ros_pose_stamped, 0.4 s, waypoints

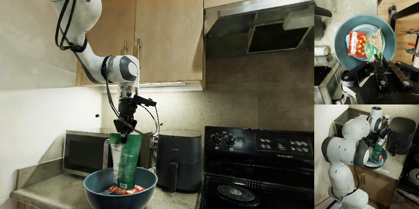R 512 53 287, -4 -1 -100, -100 5 4, 9. Camera -25 -293 387, 93 37 8, 37 -93 4
pose: {position: {x: 0.5119, y: 0.0531, z: 0.2868}, orientation: {x: 0.689, y: -0.724, z: -0.008, w: 0.018}}
gripper: {position: 0.0091}

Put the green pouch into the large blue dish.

pose: {position: {x: 0.4941, y: 0.0732, z: 0.2436}, orientation: {x: 0.717, y: -0.697, z: -0.001, w: -0.001}}
gripper: {position: 0.0003}
